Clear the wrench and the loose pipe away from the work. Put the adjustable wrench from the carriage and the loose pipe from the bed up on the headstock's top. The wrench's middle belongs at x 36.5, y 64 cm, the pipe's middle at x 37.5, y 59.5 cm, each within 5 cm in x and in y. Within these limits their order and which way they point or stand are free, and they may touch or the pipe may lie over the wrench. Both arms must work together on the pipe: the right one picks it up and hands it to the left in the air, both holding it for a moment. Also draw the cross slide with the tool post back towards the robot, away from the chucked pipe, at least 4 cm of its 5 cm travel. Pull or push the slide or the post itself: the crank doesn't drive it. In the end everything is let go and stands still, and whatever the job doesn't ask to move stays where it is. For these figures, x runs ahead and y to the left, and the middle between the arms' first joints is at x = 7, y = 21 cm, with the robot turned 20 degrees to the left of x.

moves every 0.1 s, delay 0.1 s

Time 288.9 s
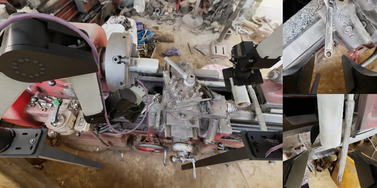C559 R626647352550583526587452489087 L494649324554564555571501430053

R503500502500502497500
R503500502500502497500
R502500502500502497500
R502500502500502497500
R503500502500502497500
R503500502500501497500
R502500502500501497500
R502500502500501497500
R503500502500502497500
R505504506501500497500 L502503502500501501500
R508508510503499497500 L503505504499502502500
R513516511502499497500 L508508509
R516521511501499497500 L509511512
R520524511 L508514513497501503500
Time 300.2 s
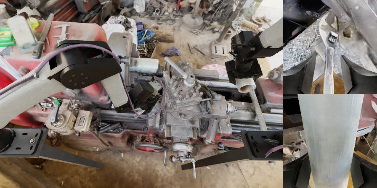C559 R624638355551583524586450492066 L512665342554563555571501429048

R500497507 L494512497499502502500
R500497507 L492512496499501503500
R499497507 L491512495498501504500
R499497507 L490512495498501505500
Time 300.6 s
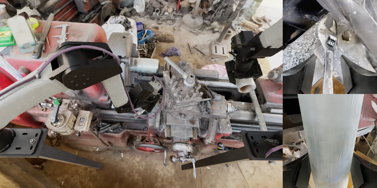C559 R624638355551583524586450492066 L514665343557561556570500429048

R499497507 L490512495498501505500
R500497507 L490512495498501505500
R500497507 L490512495498501505460
R499497506 L490511495498501505460
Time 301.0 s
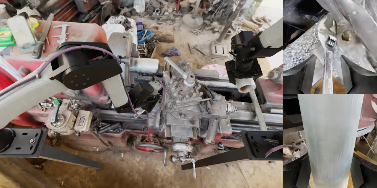C559 R624638355551583524586450491066 L514665343557561555570499428042

R500497506 L489512496498500505465
R500497506 L488512495498500505468
R500498506 L488512495498500505468
R499498506 L488512495498499505468
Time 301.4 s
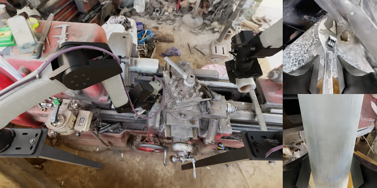C559 R624638355551583524586450491066 L514665343558560555569499428033

R500498506 L488512495498499505490
R500498506 L488512495498499505490
R500498506 L489512495498500505490
R500498506 L488512495498500505490
R500498505 L489512495498500505490
R500498505 L489512495498500505490
R500499504 L489512495498500505490
R500499503 L489512495498500505490
R500499503 L489512495498500505490
